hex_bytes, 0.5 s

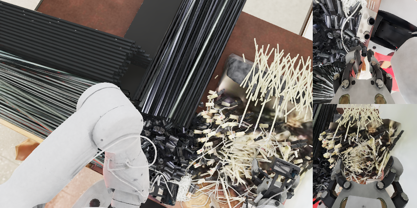R 358 968 42, 35 57 74, 91 -3 -41, 120. L -44 1123 -32, 13 99 -3, -22 0 -98, 16. Camera 1216, 0 97 24, 100 0 0

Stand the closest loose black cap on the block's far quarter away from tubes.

8008008008008008000008FF7E17C675580FC78E9B
